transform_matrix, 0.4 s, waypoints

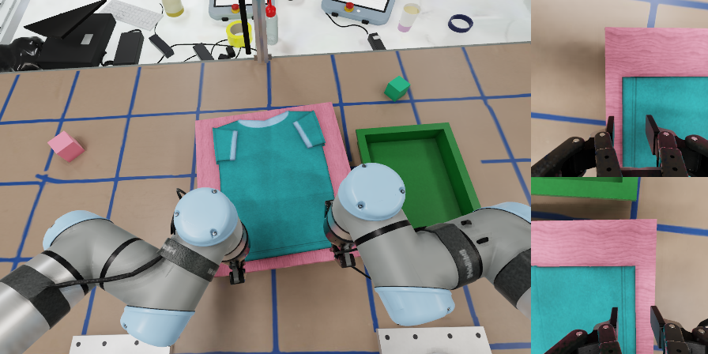R 309 -144 147, 1 0 -100, -99 -12 -1, 37. L 284 69 147, 0 0 -100, 99 13 0, 36. Camera 177 -21 805, 41 4 -91, -3 -100 -5
right matrix: 0.120 -0.993 0.006 0.309 -0.993 -0.120 0.003 -0.144 -0.002 -0.007 -1.000 0.147; gripper: 0.037
left matrix: -0.126 0.992 -0.002 0.284 0.992 0.126 0.004 0.069 0.004 -0.002 -1.000 0.147; gripper: 0.036

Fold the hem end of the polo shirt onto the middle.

right matrix: 0.120 -0.993 0.006 0.311 -0.993 -0.120 0.001 -0.143 0.000 -0.006 -1.000 0.096; gripper: 0.036
left matrix: -0.127 0.992 -0.005 0.283 0.992 0.127 0.004 0.068 0.005 -0.005 -1.000 0.096
